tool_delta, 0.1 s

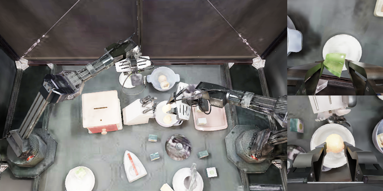R 115 938 331, -40 91 2, 7 1 100, 32. L -43 984 520, -2 100 -2, -97 -3 -23, 40. Camera 1036, 1 92 38, 100 -1 0

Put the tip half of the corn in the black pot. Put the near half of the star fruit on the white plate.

R500500500500500500468 L499498498501500499460
